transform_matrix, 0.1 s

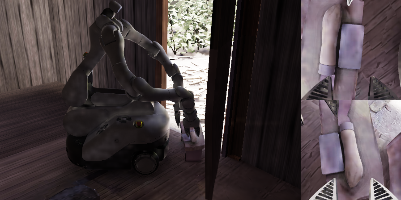R 493 -87 78, 20 42 -89, 97 -19 12, 52. L 449 64 77, 15 -7 -99, -99 -9 -15, 62. Base. Camera 198 -1720 914, 1 94 -34, 100 -1 0
right matrix: 0.118 0.973 0.197 0.493 0.887 -0.193 0.419 -0.087 0.446 0.125 -0.886 0.078; gripper: 0.052
left matrix: 0.076 -0.985 0.153 0.449 -0.994 -0.088 -0.071 0.064 0.083 -0.147 -0.986 0.077; gripper: 0.062
base: 0.000 0.000 0.000

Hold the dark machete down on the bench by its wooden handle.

right matrix: 0.102 0.977 0.186 0.495 0.893 -0.172 0.417 -0.084 0.439 0.124 -0.890 0.075
left matrix: 0.061 -0.986 0.154 0.454 -0.995 -0.071 -0.065 0.060 0.075 -0.150 -0.986 0.076
